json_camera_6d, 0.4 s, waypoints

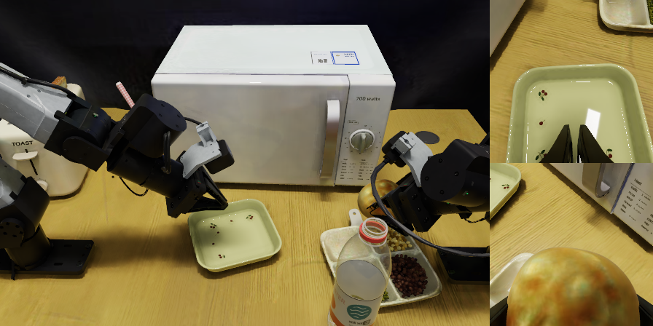R 229 62 639, -49 18 85, 73 -45 52, 66. L -43 65 664, 73 41 54, 24 58 -78, 8. Camera 549, -3 -80 -60
{"right": {"position": [0.229, 0.062, 0.639], "rotation": [-0.478, -0.873, -0.096, 0.726, -0.454, 0.517], "gripper": 0.066}, "left": {"position": [-0.043, 0.065, 0.664], "rotation": [0.634, -0.700, -0.327, 0.243, 0.583, -0.776], "gripper": 0.008}}

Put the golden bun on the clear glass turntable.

{"right": {"position": [0.229, 0.056, 0.637], "rotation": [-0.440, -0.892, -0.101, 0.748, -0.427, 0.509], "gripper": 0.064}, "left": {"position": [-0.043, 0.066, 0.664], "rotation": [0.638, -0.697, -0.328, 0.241, 0.585, -0.774], "gripper": 0.008}}
